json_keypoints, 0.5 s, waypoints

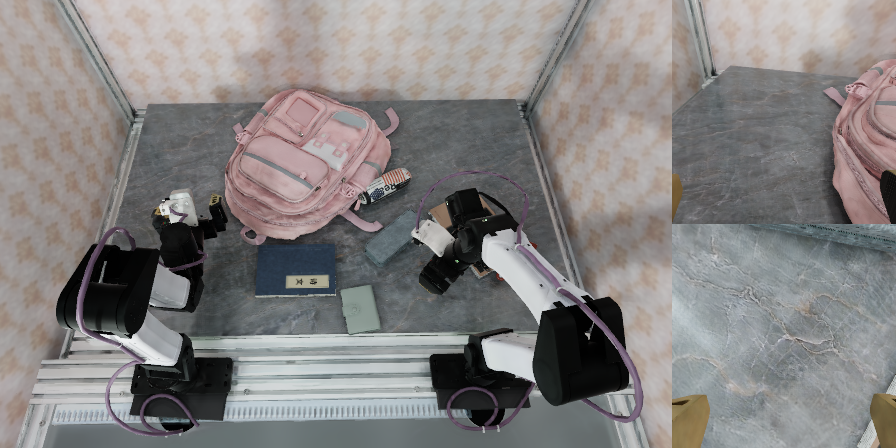R 211 -241 70, 17 16 -97, 77 -64 3, 80. L 361 312 121, 97 16 -17, 17 -98 3, 97. Camera -176 -11 957, 49 0 -87, -2 -100 -1
{"right": {"points": [190.4, -260.3, 186.3, 172.6, -208.4, 68.4, 249.4, -272.8, 71.1]}, "left": {"points": [244.7, 293.1, 141.7, 371.3, 254.7, 122.7, 351.3, 370.3, 118.7]}}

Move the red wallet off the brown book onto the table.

{"right": {"points": [271.6, -421.4, 180.8, 233.9, -366.6, 65.1, 337.2, -421.5, 64.6]}, "left": {"points": [244.8, 293.1, 141.8, 371.3, 254.7, 122.8, 351.3, 370.3, 118.9]}}
